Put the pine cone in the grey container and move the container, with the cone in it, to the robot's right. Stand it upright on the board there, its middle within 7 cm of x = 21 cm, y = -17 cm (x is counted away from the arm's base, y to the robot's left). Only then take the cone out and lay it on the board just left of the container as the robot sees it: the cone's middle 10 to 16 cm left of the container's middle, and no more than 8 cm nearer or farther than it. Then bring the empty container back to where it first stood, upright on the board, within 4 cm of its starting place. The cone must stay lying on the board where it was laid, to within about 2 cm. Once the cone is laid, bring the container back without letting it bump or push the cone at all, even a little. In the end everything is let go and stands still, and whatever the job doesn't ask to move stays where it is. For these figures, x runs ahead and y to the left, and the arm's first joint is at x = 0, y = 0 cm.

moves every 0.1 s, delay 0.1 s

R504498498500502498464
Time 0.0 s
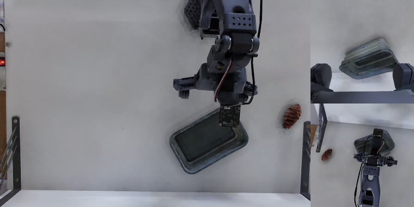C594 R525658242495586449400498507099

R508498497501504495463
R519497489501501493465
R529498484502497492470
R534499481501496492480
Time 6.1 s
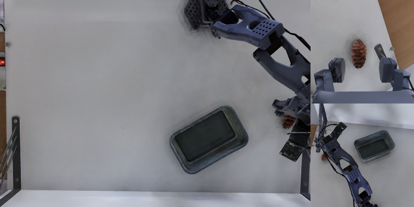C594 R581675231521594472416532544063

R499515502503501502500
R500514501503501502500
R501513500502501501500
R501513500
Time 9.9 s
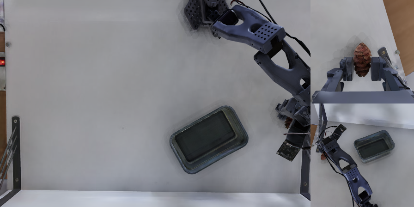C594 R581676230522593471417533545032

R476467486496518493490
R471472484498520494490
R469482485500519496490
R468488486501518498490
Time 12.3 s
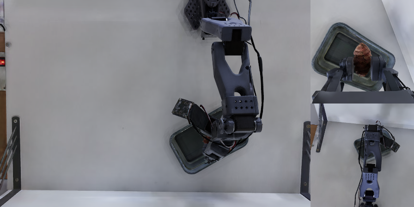C594 R529663219497595468553529580032

R498503502502511497490
R497503502501516495490
R497504500500518495490
R498503499500518494490
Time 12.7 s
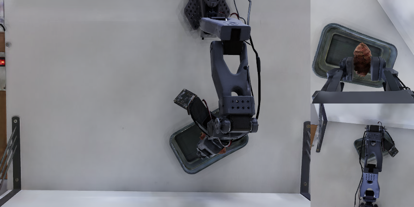C594 R527664220496595470570524567032

R499503498500514496490
R500503499500510497490
R502503499500505498490
R503501498500500500490
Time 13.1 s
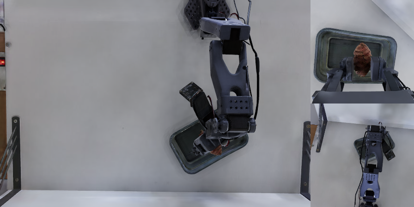C594 R527664220496595469579522557032

R503502499
R503502500
R502502500
R502502500
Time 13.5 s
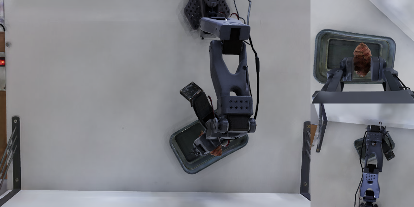C594 R527664219496595469580522556032

R502502499
R503502499
R503503500
R502503500
R502503501
R502503500
R503503500
R503503500
R502503500
R502503500
R502503500
R503503500
R503503501
R502503501
R502503500
R502503500
R503503500
R503503501
R502503500
R502503501
R502503500
R506512501504499500490
R508521501506498500490
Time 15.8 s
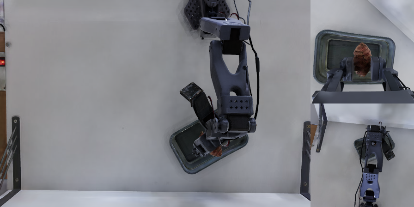C594 R527664219496595468580522556032

R507528502508498500490
R506530504510499500490
R504520503507500500490
R504517500505499500490
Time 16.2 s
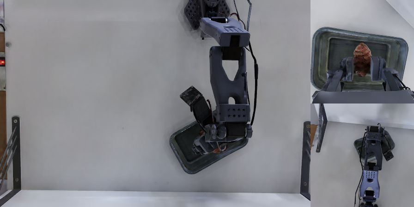C594 R528672219496597477579517559032

R504518498505499500490
R504515500505500500490
R503512500503500500490
R504512500503500500490
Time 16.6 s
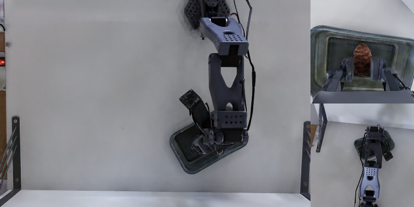C594 R528677219496598482579514560032

R503513500504500500490
R503511502504500500490
R503510503504500500490
R503509503504500500490
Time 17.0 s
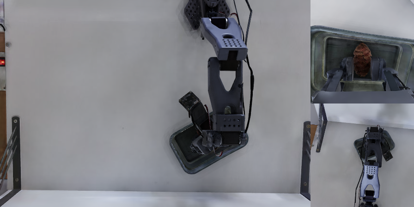C594 R528680219496599486579512561032

R501506502503501500518
R499504500501501500518
R499504501501501500515
R501503501501501500509
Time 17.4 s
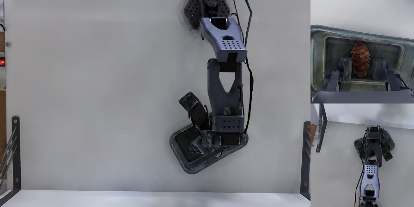C594 R528681220496599487579511561042

R501503501
R501503501
R501503500
R501503500
R501503501
R501503501
R501503501
R501503501
R501503501
R501503501
R501503501
R501503501
R501503501
R501503501
R501503501
R501503501
R501503501
R501503501
R501503501
R501503501
R501503501
R501503501
R501503501
R501494501499500500500
R501486501496500500500
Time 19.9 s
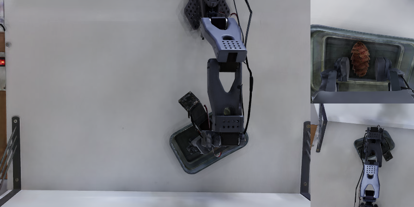C594 R528681219496599487579511561048

R498471503492500500500
R494462506490500501500
R494469506492493502490
R496482508497486504490
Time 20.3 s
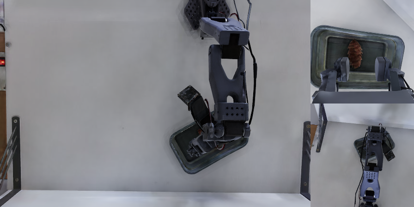C594 R526668219496596473577520560048

R497492509501483505492
R498494509502483505500
R498497509503483505500
R497499509503483505500
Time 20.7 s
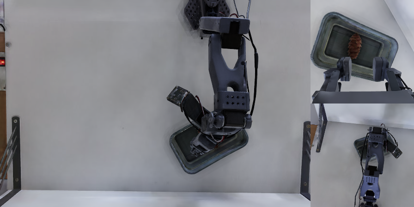C594 R524663223495595470555528579040

R497501509504484505500
R497502510504484505500
R498503509504483505500
R498503508504483505500
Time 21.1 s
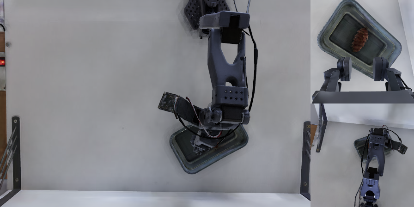C594 R523663225494596472535528590040

R499502507503483504500
R499502508504483504500
R499503507504483504500
R499504507504483504500
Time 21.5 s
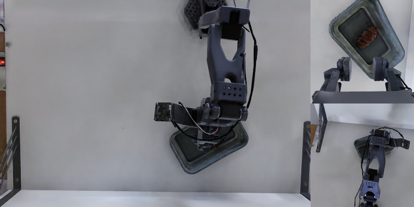C594 R522663228494596474508527596040

R499503505503483504500
R499503503502484504500
R499504503502483504500
R500504504502483504500
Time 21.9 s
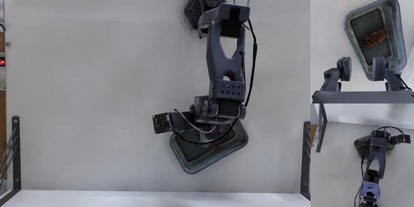C594 R521664230494597476482522596040

R500504503502484504500
R500505502502483504500
R501504501502487503500
R501503500501491502500
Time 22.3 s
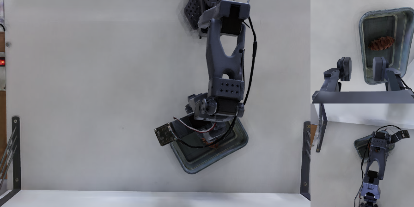C594 R520665231494597477456518588040

R503503500501495501500
R505503500501498500500
R505502500
R504502500
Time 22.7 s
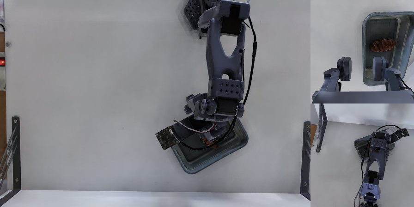C594 R520665231494597478452517586040

R503502500
R502502500
R502502500
R503502500
R503502500
R502502500
R502502500
R503502500
R503502500
R502502500
R502502500
R503502500
R503502500
R503502500
R502502500
R502502500
R502502500
R502502500
R502501500
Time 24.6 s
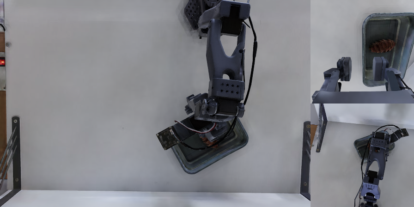C594 R521666231494597478452517586040

R502501500
R502501500
R502501500
R502501499
R502508498
R502514497
R501515499
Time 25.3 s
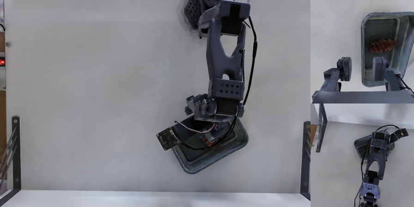C594 R521668230494597477452518586040

R501513499
R502511500
R502510500501499500500
R502508501
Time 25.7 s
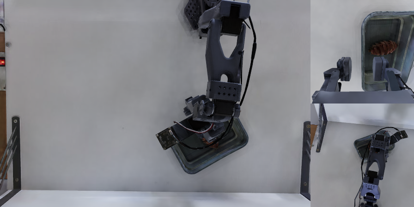C594 R521671230494597476452518586040

R502508501
R502509501
R502509501
R502507501501499500461
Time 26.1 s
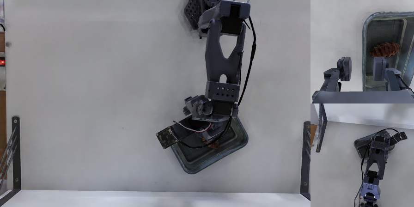C594 R521673230494597476452518586040

R502504501501499500461
R502503501501500500467
R502503501501500500483
R502503501501500500495
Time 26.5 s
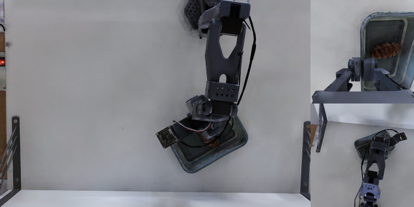C594 R521674230494597476451518586007

R502503501501500500495
R502503502502500500495
R502503501
R502503501
R502502501
R502502501
R502502501
R502502501
R502502501
R502502501
R502502501
R502502501
R502502501
R502502501
R502502501
R502502501
R502502501
R502502500
R502502500
R502502501
R502502501
R502502501
R498495501500501500495
R494488501500503500495
R482485504501509500495
R470482504499513500495
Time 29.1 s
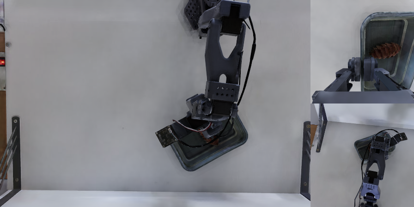C594 R520672231494597479454516587007

R476487503498511500495
R476492506498512500495
R470494509499515500495
R473493508498513501495
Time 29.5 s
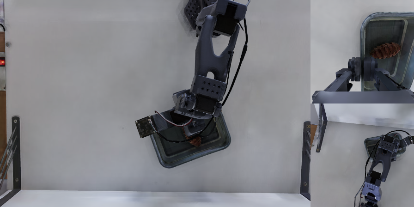C594 R508669235490598481472515595007

R474495510498513501495
R470497514498515501495
R478497511498511501495
R481499512499511500495
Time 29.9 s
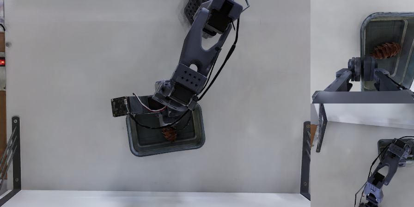C594 R499668239487597482488516598007

R478500515499513500495
R475501519499514501495
R478502517499513501495
R487500509498508501495
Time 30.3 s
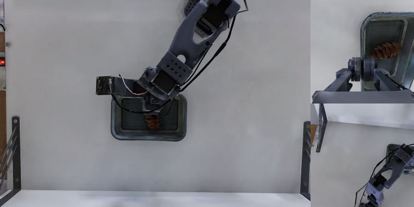C594 R491670247485598487506515599007

R490501507498506501495
R489503508498506502495
R490503507498506501495
R493503504499504501495
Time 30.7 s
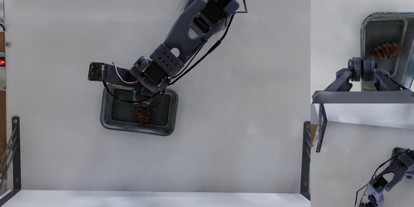C594 R487672250484598488514515598007

R494504503498503501495
R495505503499503501495
R496502501
R497503500
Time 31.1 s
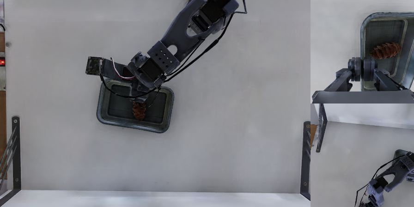C594 R486673251483598488517515597007

R497505500
R498504500
R499503498499500501527
R500503497499500501527
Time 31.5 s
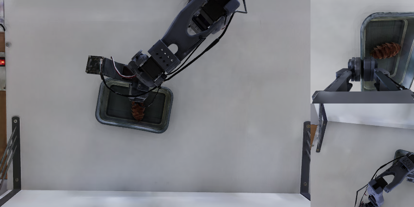C594 R485674251481597485517518597008

R501502499500500500523
R501502501501500499513
R501502500501500499505
hold
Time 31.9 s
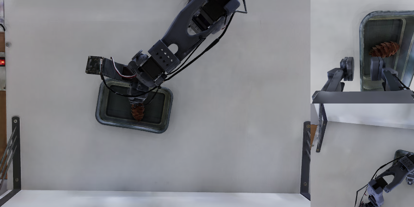C594 R485674251481597485516518597031

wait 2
R500492500
R500484500
R500479499499507499515
R500480499498513498515
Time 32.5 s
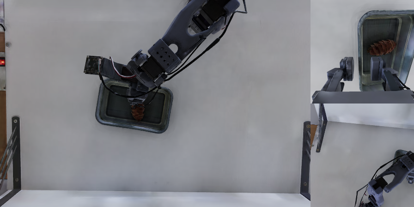C594 R485670251481597485518519597032

R501485496497516498513
R502489493496516497507
R502494492497516497500
R500497492496517497500
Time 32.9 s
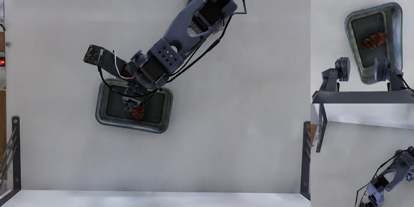C594 R485664248480597484543523587045

R501500492497518497500
R501500492497517496500
R501501493497517497500
R501501493496518497500
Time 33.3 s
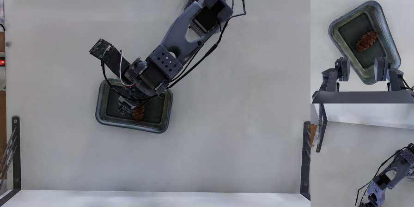C594 R485663246481597484565525572045

R501501493496517497500
R500501493497517497500
R500500493497517497500
R501501493497517497500
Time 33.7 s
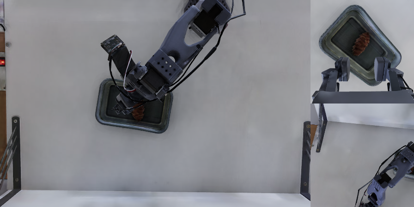C594 R485663243481597483581526553045

R501502494497517496500
R501502495497518496500
R501502496498518496500
R502503496498517496500
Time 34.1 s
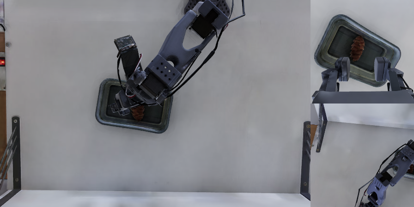C594 R485664241481597482593523529045

R501504497498517496500
R501504498499517496500
R501503499499513497500
R501502499499509498500
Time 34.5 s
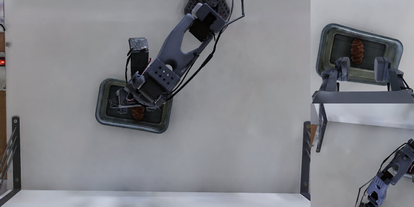C594 R485665240483597484598518503045

R499501501500505499500
R498500502500502500500
R498500502
hold
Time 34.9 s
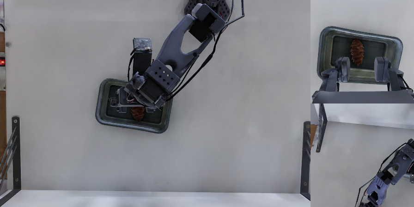C594 R485665240483597484598517499045

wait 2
R500506494500499500500
R501512487500496500500
R502521489503497498500
R501525492504498497500
R501517496503499498500
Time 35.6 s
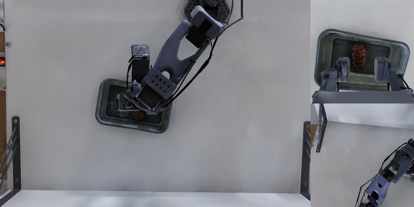C594 R485672238486598488599514502045

R501514497503499498500
R501516497503499498500
R501514498503499498500
R501510498502499498500
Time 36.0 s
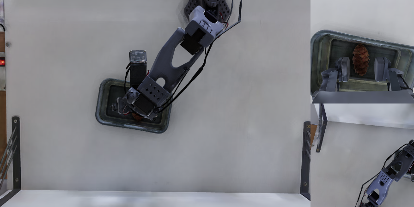C594 R486678238490599492599510503045

R501510498502500499500
R501510498502500498500
R500506498
R501505498501499499500
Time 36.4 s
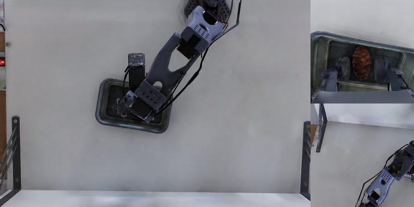C594 R485681237492600494600508503045

R501506498
R501507498501499499500
R500503501501500499474
R499500502501501500474
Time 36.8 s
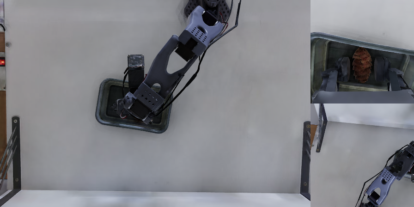C594 R486683237494600496600507504042

R499499501500501500478
R499500500500501500487
R499500500499501500487
R499500500499500501487
hold
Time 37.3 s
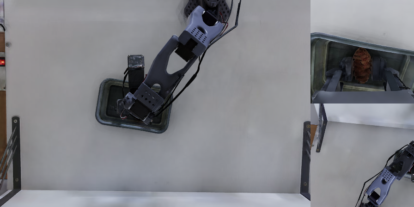C594 R486683237494600496600507504034

hold
hold
R499491500498501502490
R499482499495501504490
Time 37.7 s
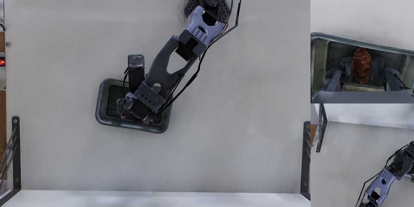C594 R486683238493600496600507504034

R507465499491497507490
R516453499489494509490
R522457500490488508490
R526469501493483507490
